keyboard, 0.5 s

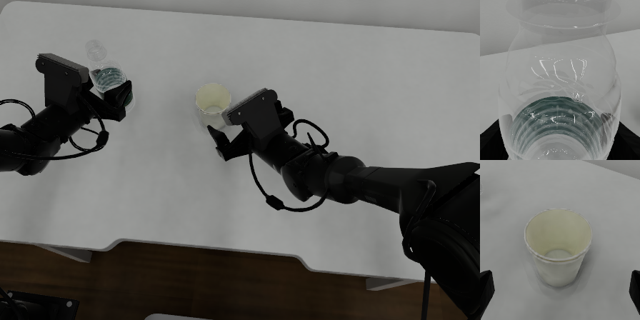R -7 592 342, -48 52 71, 83 1 56, 95. L -241 565 410, 37 38 85, 92 -1 -39, 59. Camera 694, 0 92 40, 100 0 0

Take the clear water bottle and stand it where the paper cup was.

R> d1 r1 s1 L> a17 f27 w11 q3 x5
